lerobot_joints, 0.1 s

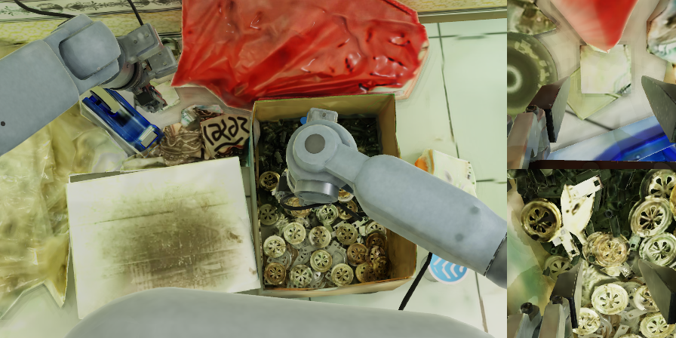R joints -30 64 -46 86 123 -23 71, 328 -48 61, -2 2 -100, -8 -100 -2, 49. L joints 17 -51 51 -60 -29 32 28, 517 234 43, 19 -19 -96, -85 -53 -7, 58. Camera 98 13 1178, 24 2 -97, 10 -100 0
{"right_j1.pos": -29.5, "right_j2.pos": 64.5, "right_j3.pos": -46.4, "right_j4.pos": 85.8, "right_j5.pos": 122.6, "right_j6.pos": -23.4, "right_j7.pos": 71.3, "right_grip.pos": 48, "left_j1.pos": 17.1, "left_j2.pos": -51.3, "left_j3.pos": 51.2, "left_j4.pos": -60.2, "left_j5.pos": -29.4, "left_j6.pos": 31.8, "left_j7.pos": 28.1, "left_grip.pos": 57}

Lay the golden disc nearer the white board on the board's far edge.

{"right_j1.pos": -29.3, "right_j2.pos": 64.4, "right_j3.pos": -46.8, "right_j4.pos": 85.8, "right_j5.pos": 122.9, "right_j6.pos": -23.0, "right_j7.pos": 71.0, "right_grip.pos": 48, "left_j1.pos": 17.2, "left_j2.pos": -51.5, "left_j3.pos": 51.3, "left_j4.pos": -59.9, "left_j5.pos": -29.3, "left_j6.pos": 31.6, "left_j7.pos": 28.1, "left_grip.pos": 56}
